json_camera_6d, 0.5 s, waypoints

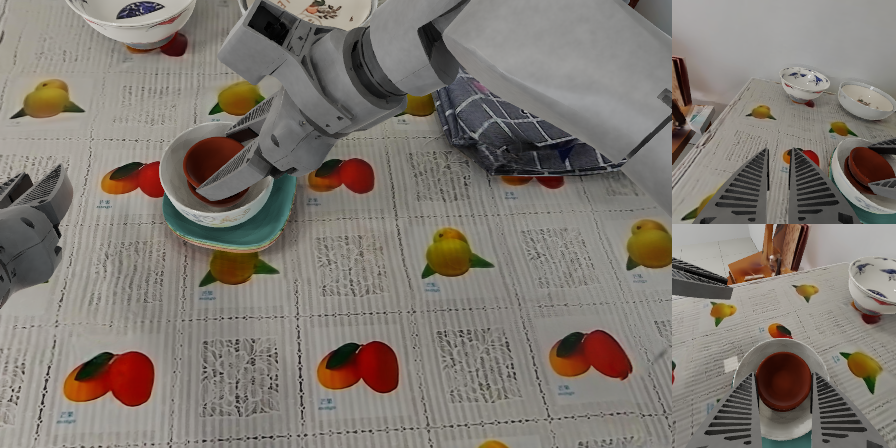R -122 -68 601, -64 23 73, 28 -82 50, 71. L -286 -41 532, -14 -43 89, 97 -23 4, 28. Camera 574, 7 -51 -86
{"right": {"position": [-0.122, -0.068, 0.601], "rotation": [-0.715, -0.523, -0.464, 0.276, -0.821, 0.500], "gripper": 0.071}, "left": {"position": [-0.286, -0.041, 0.532], "rotation": [-0.189, -0.872, -0.452, 0.973, -0.229, 0.036], "gripper": 0.028}}

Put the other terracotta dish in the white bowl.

{"right": {"position": [-0.122, -0.064, 0.604], "rotation": [-0.716, -0.519, -0.468, 0.269, -0.823, 0.500], "gripper": 0.086}, "left": {"position": [-0.286, -0.041, 0.532], "rotation": [-0.189, -0.872, -0.453, 0.973, -0.229, 0.036], "gripper": 0.028}}
